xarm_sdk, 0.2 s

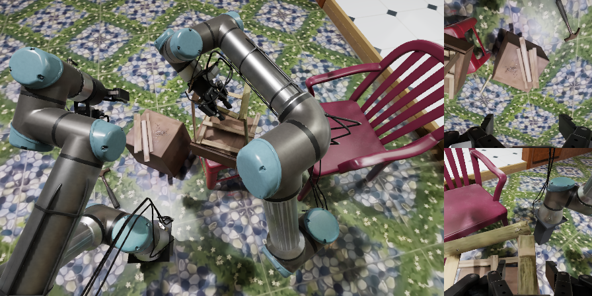R 393 -7 579, -36 -59 -72, -88 47 6, 58. L 379 362 677, 49 -1 -87, 1 100 -1, 87. Camera -114 32 1247, 47 -3 -88, -4 -100 1
right.set_servo_cartesian([392.6, -7.4, 578.6, 175.6, -43.6, -115.2])
right.set_gripper_position(563)
left.set_servo_cartesian([379.2, 362.0, 677.0, -179.6, 29.0, 179.8])
left.set_gripper_position(847)

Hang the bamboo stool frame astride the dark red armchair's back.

right.set_servo_cartesian([391.2, -10.6, 577.9, 175.9, -43.4, -115.3])
right.set_gripper_position(559)
